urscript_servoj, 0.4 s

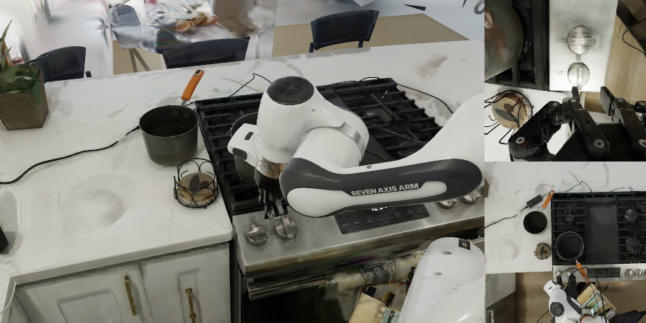R joints 2 -42 -9 -157 -20 127 -43, 370 -83 128, 18 -20 -96, -72 64 -26, 35. Camera 83 480 757, 41 -66 -62, -85 -53 1
servoj([0.0366, -0.7342, -0.1579, -2.7422, -0.3528, 2.2080, -0.7567])
rq_move(155)

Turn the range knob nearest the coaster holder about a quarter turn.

servoj([0.0521, -0.7409, -0.1586, -2.7235, -0.3308, 2.1876, -0.7588])
rq_move(158)
